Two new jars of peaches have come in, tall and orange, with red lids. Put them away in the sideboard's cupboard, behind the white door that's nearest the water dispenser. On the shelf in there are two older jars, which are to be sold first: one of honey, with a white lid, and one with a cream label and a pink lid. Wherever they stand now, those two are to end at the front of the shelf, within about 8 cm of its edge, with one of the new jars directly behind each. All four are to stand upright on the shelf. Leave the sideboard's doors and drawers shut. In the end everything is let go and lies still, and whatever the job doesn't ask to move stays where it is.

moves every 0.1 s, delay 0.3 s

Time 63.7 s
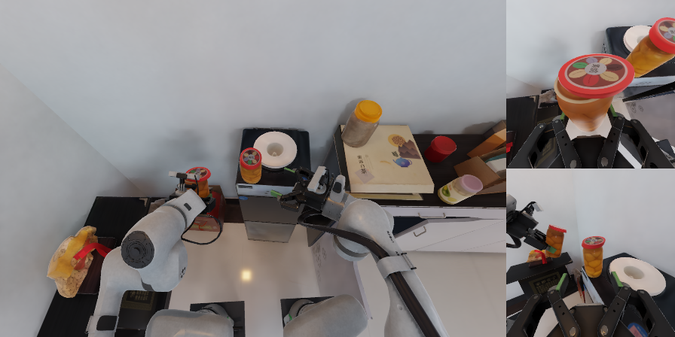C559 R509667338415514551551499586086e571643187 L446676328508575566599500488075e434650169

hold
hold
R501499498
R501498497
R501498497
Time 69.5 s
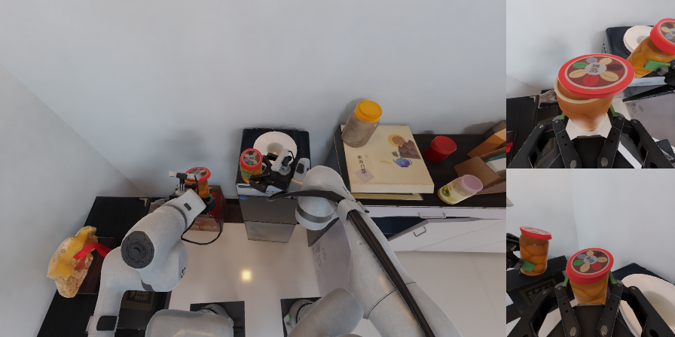C559 R486670355415514550551500586070e567629213 L446676328508575566599500488075e434650169

R515469491
R527464485
R524465486
R529469480501500503490
R531475474501501503490
R535480470500501503490
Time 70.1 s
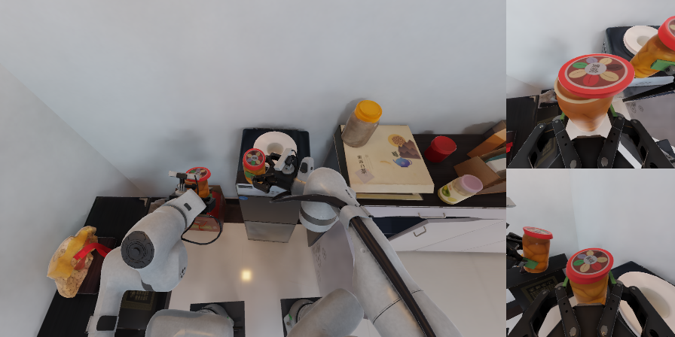C559 R490668353416517551551499586070e568630209 L446676328508575566599500488075e434650169

R528481474501501503490
R529481472501501503490
R531481471501502503490
R535482469500503503490
R530480474500502503490
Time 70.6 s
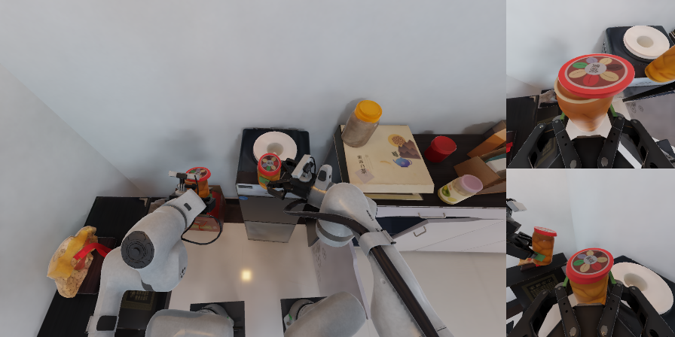C559 R502666346418517554555499584070e570637196 L446676328508575566599500488075e434650169

R532480472501503503490
R534480471501503503490
R538482469501504503490
R532481473501503503490
R533481472501503503490
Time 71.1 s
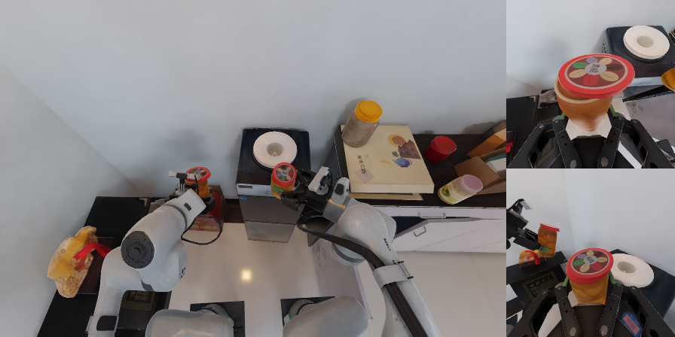C559 R514667338421518558559499581070e569646183 L446676328508575566599500488075e434650169

R534481471501503503490
R538482469500504502490
R532481473500504503490
R534482473500504503490
R536484472500504503490
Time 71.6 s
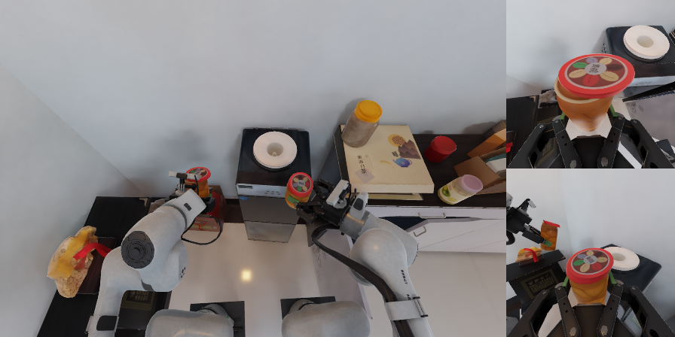C559 R526668329424518562563498577070e562655170 L446676328508575566599500488075e434650169

R540485470500505502490e467526480
R535484475501504503490e471521485
R537486475501505503490
R538489475500505502490
R542491474499505502490
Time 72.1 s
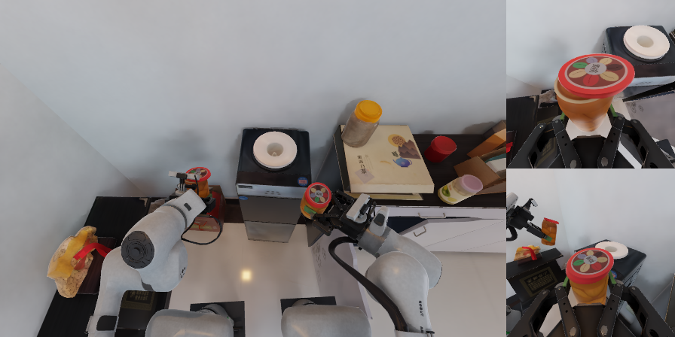C559 R539669320428518567567498574070e551664162 L446676328508575566599500488075e434650169

R536489477500505503490
R538488478500505503490
R541489478500505503490
R545491476500505502490
R540488479500504502490
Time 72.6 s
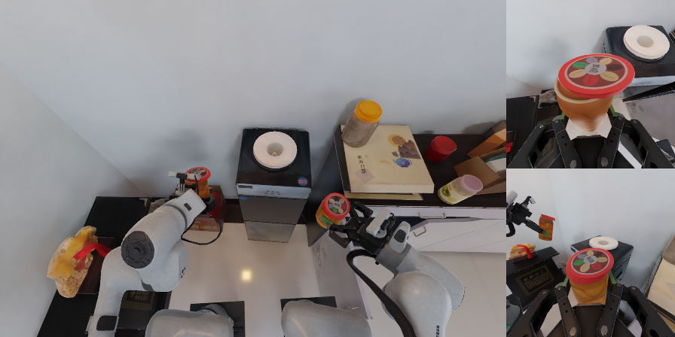C559 R551672313432519571572498569070e541668160 L446676328508575566599500488075e434650169

R543489480500505502490
R545492481500505501490
R550496481500506501490
R544496484500504501490
R547499485499504501490e502482509
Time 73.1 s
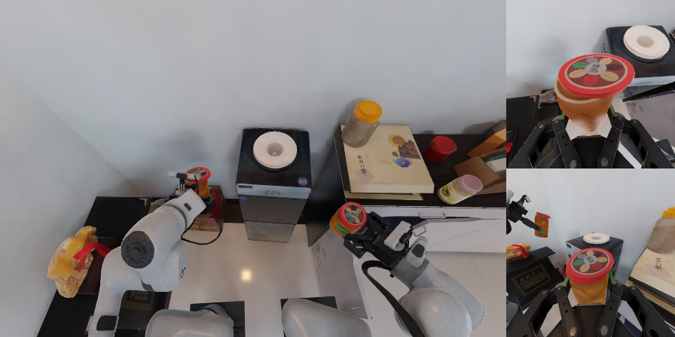C559 R563675307437518575576499565070e536670159 L446676328508575566599500488075e434650169

R549504487498504500490e506476511
R555509487497505500490
R549508490497504500490
R551511490497504500490
R552513491496504500490
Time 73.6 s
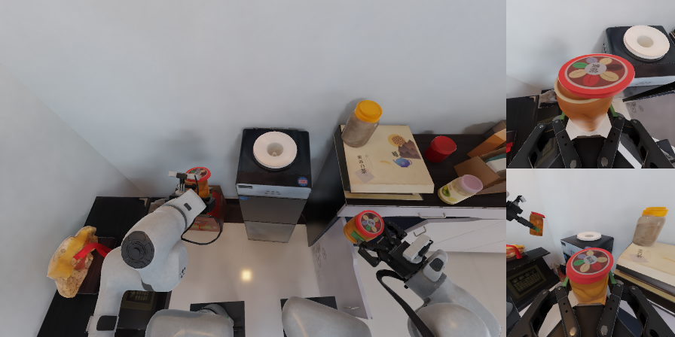C559 R576678302442516580580498559070e535670159 L446676328508575566599500488075e434650169

R555515491496505499490
R548511493496503499490
R548512496496503499490
R549514498496503499490
R553517499497504499490
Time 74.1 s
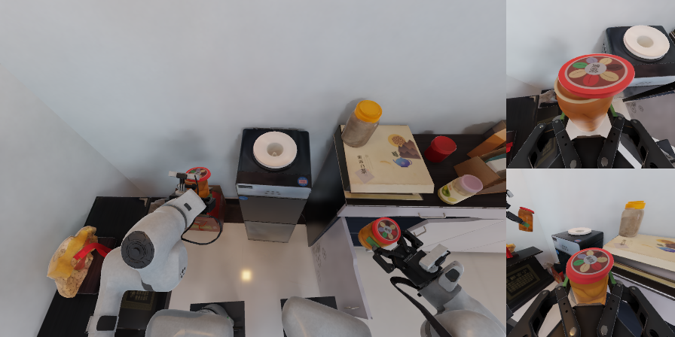C559 R590685298448516584585499553070e537666161 L446676328508575566599500488075e434650169

R548514500497503499490
R549515500497503499490
R550517500496503499490
R553520500496504499490
R546516500496503499490e533489511
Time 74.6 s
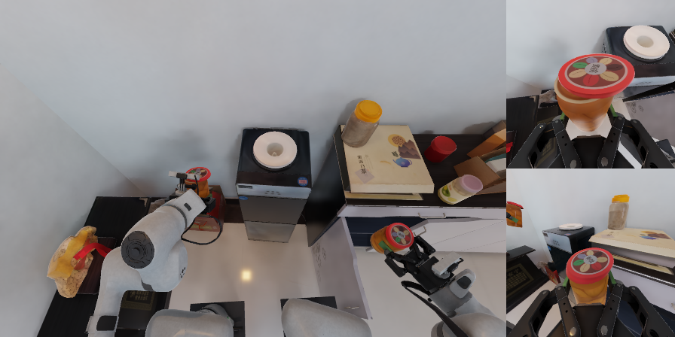C559 R603692297452516586587499549070e544662163 L446676328508575566599500488075e434650169

R545519500496503498490e534491511
R545521500496503498490
R547525500497503498490
R541521500497502498490
R539524500496502498490
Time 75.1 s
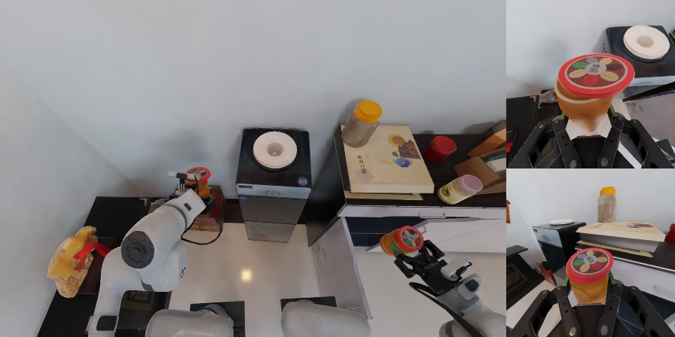C559 R616701296457517589590500544070e553661164 L446676328508575566599500488075e434650169

R538527501496501498490
R539531501496502497490
R535525500496501497490
R533528501497501497490e530504510
R531530501497500497490e531508509
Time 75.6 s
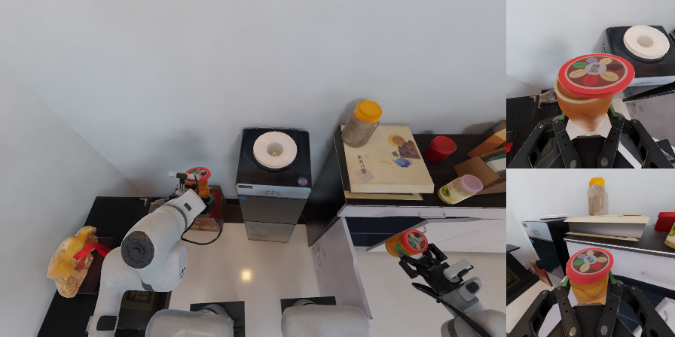C559 R626713297460516590591501540070e564663165 L446676328508575566599500488075e434650169

R531534501498500497490
R528525501498500497490
R526525502
R525525503501500498490
R524529504
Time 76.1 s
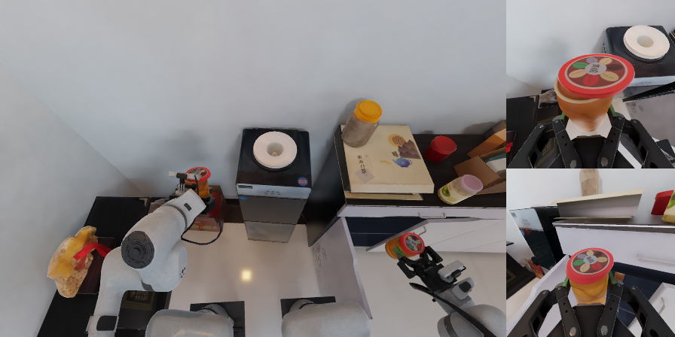C559 R632728297461518590592502539070e574666168 L446676328508575566599500488075e434650169

R523522503503500498490
R522524504503499498490
R522525505504499498490
R523529505504499498490e523542498
R523522504503500498490e519537498
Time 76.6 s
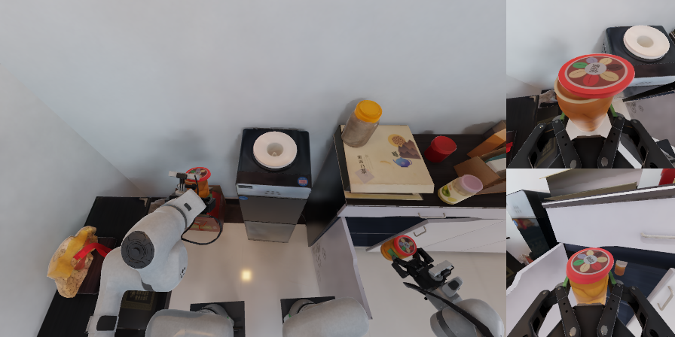C559 R635743299461519590592503540070e583671170 L446676328508575566599500488075e434650169

R524524505504500498490
R524525504504501498490
R524531503504500497490
R524525502503500497490
R524526503503500497490
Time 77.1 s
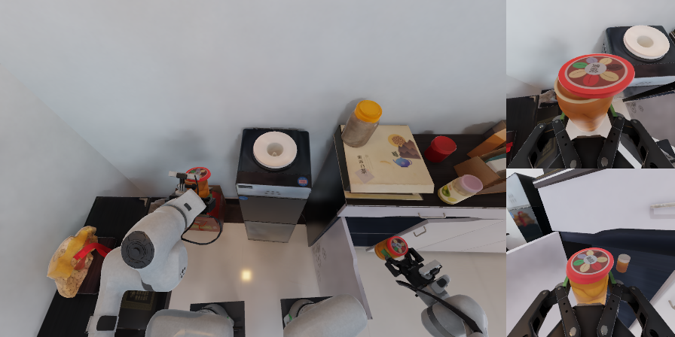C559 R635758301459518589591503541070e591681171 L446676328508575566599500488075e434650169

R524528504502500497490
R524532504502500497490
R524525502502500497490e511531505
R522525506502501497490e510532507
R520525509502501497490
